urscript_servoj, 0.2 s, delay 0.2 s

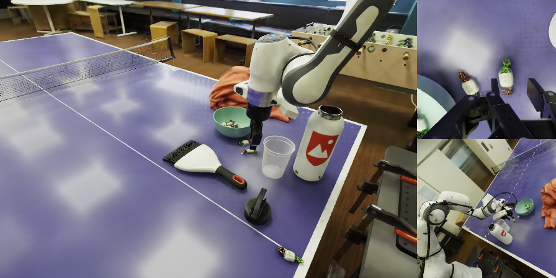R joints -17 37 15 -120 -34 155 -6, 573 -4 52, 3 -8 -100, -52 85 -8, 39. Camera 328 588 506, 48 -65 -58, -79 -61 2
servoj([-0.2999, 0.6533, 0.2659, -2.0933, -0.5970, 2.6991, -0.1130])
rq_move(141)

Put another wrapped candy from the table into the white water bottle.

servoj([-0.2684, 0.7475, 0.2265, -2.0322, -0.6155, 2.7317, -0.0928])
rq_move(155)
